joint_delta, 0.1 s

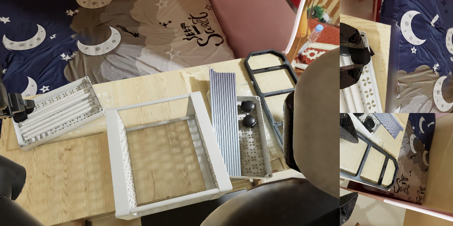R joints 4 -7 -47 -129 33 48 94, 367 -444 192, 73 32 -60, 37 -93 -4, 92. L joints -64 47 -65 -33 62 44 -11, 579 593 35, 46 14 -88, 10 -99 -11, 29. Camera 82 159 767, 44 -10 -89, -21 -98 0

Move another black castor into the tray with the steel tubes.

L501550517404535544547471
